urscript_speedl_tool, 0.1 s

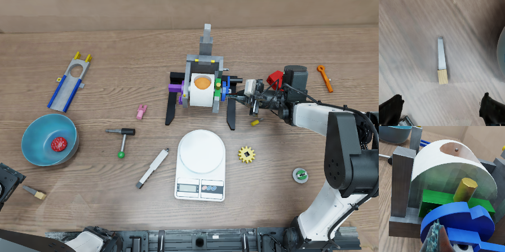R 114 667 346, -96 21 20, 14 -27 95, 0. L -481 659 69, -23 97 12, 48 0 88, 63. Camera 792, -1 94 35, 100 1 0

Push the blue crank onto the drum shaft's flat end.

speedl(in_tool([0.006, 0.001, 0.005, 0.02, 0.01, -0.06]), a=5) # right
rq_move(255) # right
speedl(in_tool([0.000, 0.000, 0.000, 0.00, 0.00, 0.00]), a=5) # left
rq_move(77) # left
